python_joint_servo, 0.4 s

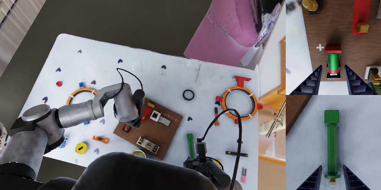R joints 22 -23 12 -130 -15 69 -91, 236 -225 33, 44 13 -89, 28 -96 0, 39. L joints -47 32 -52 -94 49 92 44, 318 99 52, 1 0 -100, -26 -97 0, 43. Camera 140 -12 915, 36 8 -93, 23 -97 0
right.servo_j([0.382, -0.394, 0.213, -2.271, -0.263, 1.203, -1.582])
right.gripper.move(0.039)
left.servo_j([-0.816, 0.554, -0.912, -1.648, 0.849, 1.607, 0.770])
left.gripper.move(0.043)

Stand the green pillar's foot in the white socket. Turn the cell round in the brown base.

right.servo_j([0.362, -0.382, 0.222, -2.221, -0.255, 1.172, -1.587])
right.gripper.move(0.038)
left.servo_j([-0.808, 0.543, -0.925, -1.615, 0.835, 1.581, 0.783])
left.gripper.move(0.042)
